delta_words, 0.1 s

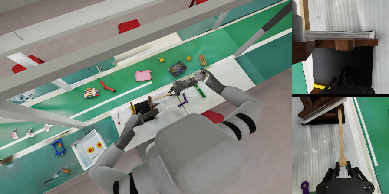R 198 962 323, -67 70 -23, -32 0 95, 18. L -18 993 167, 16 93 34, 37 26 -89, 4. Camera 1014, 0 96 29, 100 0 0

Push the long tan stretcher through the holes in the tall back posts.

R left 14 near 5 tipaway 0 close 5 L left 2 down 4 near 4 tipnear 1 open 1
